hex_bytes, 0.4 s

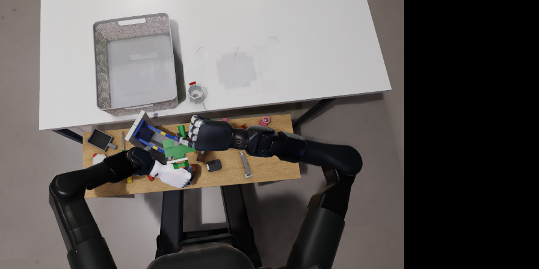R -60 751 172, -79 61 -1, -58 -76 -30, 17, tips -54 92 159, -59 132 171, -48 91 112, -66 101 104, -85 106 97. L -59 1074 106, 50 76 41, 64 0 -77, 37, tips -5 91 163, -6 153 170, 13 109 112, 26 107 111, 47 108 113. Camera 1061, -1 97 22, 100 1 0

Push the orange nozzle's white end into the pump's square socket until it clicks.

800800800800800800FFF8008008008008008008008008008008008008008008007CD7DB87A8087F6830882800800800800800800800800800800800800800800800
